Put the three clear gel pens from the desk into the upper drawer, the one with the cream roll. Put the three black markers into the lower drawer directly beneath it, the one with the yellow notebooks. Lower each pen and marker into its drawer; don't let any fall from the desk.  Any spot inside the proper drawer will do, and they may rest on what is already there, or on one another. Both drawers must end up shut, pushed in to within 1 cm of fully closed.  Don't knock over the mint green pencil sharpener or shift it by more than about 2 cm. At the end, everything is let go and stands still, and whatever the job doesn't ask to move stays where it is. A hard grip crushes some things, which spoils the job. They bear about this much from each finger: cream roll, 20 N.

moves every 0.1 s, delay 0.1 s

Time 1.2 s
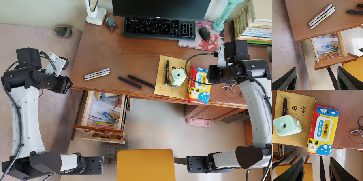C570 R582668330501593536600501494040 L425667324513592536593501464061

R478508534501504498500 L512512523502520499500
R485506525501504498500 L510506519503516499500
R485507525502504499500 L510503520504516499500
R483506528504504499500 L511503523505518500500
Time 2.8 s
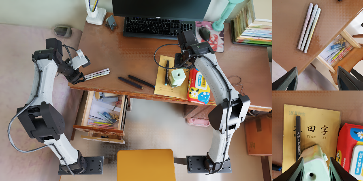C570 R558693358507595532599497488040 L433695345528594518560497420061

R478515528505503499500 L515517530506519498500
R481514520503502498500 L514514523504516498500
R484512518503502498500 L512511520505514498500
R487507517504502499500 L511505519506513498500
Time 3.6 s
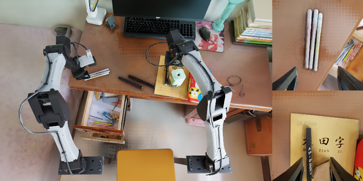C570 R550704367509594533599496485040 L437706355531594513540499408061

R491501512504501499500 L509501511503507497500
R492501511504501499500 L510500512504507497500
R492502511503501499500 L510501511503507497500
R491503510503501499500 L510502510503507497500
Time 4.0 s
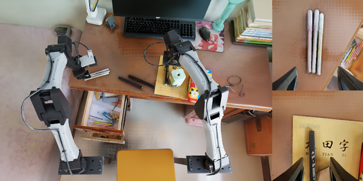C570 R548706370509594534599496485040 L437708357532594512536500407061

R493501508503501499500 L509500509503506497500
R495499505 L508498506502504497500
R496497505 L508495506503504497500
R496496505503500498500 L508494506503503497500
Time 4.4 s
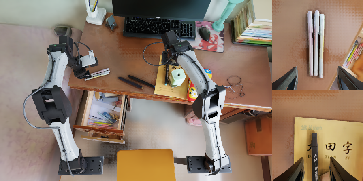C570 R547707370509594534599496485040 L438709358532594512534500406061

R496496505 L508495506502503497500
R497497504 L508495505502503497500
L506496504502502498500
L504498502
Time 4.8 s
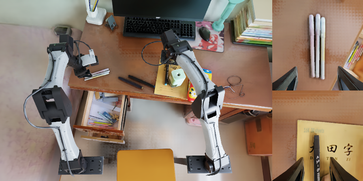C570 R546706372510592537599495485040 L439708359534593513532501405061

L502499501
hold
hold
hold
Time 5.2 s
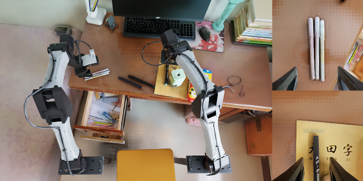C570 R546706372511592537599495485040 L440708359534593513532501405061

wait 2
R500511503498500501500 L503510502
R501521506 L507521503
R502529507497499501500 L510529503
R502530507497499501500 L510536497495499499500
R502528505496498501500 L508534495495498499500
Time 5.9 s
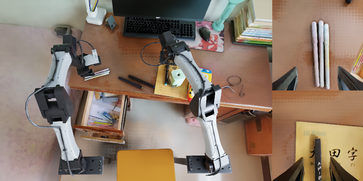C570 R546713373511593535599494485040 L443713361535593515529504404061

R503526506497498502500 L505530496496497500500
R503520507 L505524495496497500500
R504515507 L504522495496497500500
R506514504 L503521495496497500500
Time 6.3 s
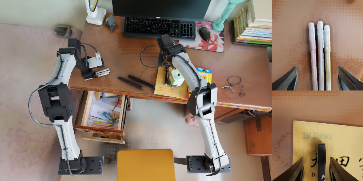C570 R545719375510593535599495486040 L445719362535593515529504405061

R507517502 L501520495496497500500
R507516500497499500500 L500516494496497500500
R507513499497500501500 L499512494497498500500
R506509499 L499510494497498500500
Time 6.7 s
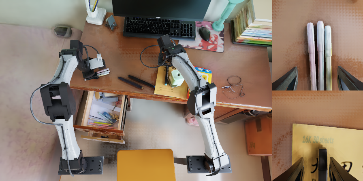C570 R545721376510593535599495486040 L446722362535593514530503405061

R506508499 L499509494497498500500
R506508499 L499509494497498500500
R506508499 L499509495497498500500
R506508498 L499507496
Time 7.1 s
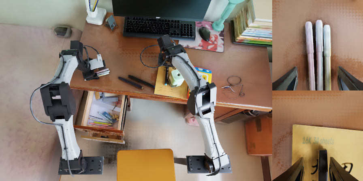C570 R545722376509593535599496485040 L446723361535593513530502405061

R504506498 L499504498
R501504498499499500461 L499503499499499500460
R499503498499499499461 L499502499500499500460
R500500498499499499486 L499501500500499500460
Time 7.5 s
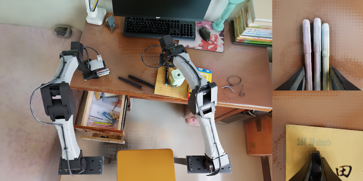C570 R546723376509594534599496485013 L446724361535593513532501405028

R500500498499499499488 L499501499500500500473
R499500498499499499488 L499501498500500501473
R499500499500500500488 L499501498500500501472
L499501498
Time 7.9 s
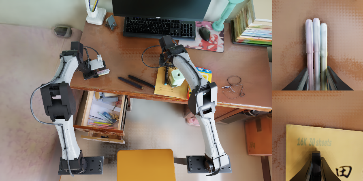C570 R546723376509594534599496486013 L446724361535593513532501405029

L499501498
R499493497 L497494497
R499486495 L495487496
R495475494 L492476496
R492466493502500500490 L490464496
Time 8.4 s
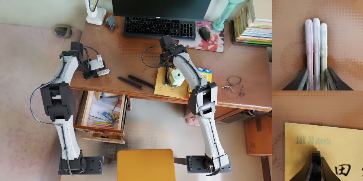C570 R547723374510595530599494486013 L446724359536593510532498405029

R483453496506499501490 L485448501503500501490
R473440499509498502490 L481434508508501501490
R476443505511499503490 L483443512510501502490
R482458511512500504490 L489458511511502502490
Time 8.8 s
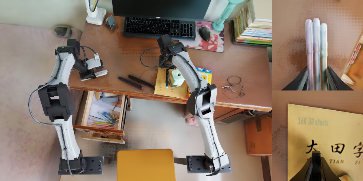C570 R543712370510595529599493490013 L442715357536593506533493406029

R494481507507502502490 L495468508509502501490
R498484506506502501490 L496470507509502501490
R498484507506502501490 L496470507509502501490
R498484506506502501490 L496470507508502501490
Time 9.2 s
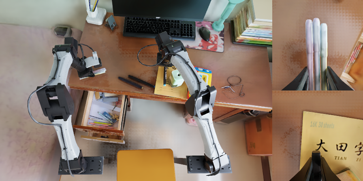C570 R542711370509595530599494490013 L442714357536593507532494406029

R498485506506502501490 L496473506508501501490
R498486504505501501490 L496480505506500501490
R499487501 L497491502
R499488499
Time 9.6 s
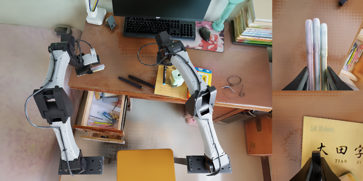C570 R542710372510594533599494488013 L441706359535593513532502405029

R499490499 L499504500
R498494499 L500504500
L500504500
R499502500 L500504500
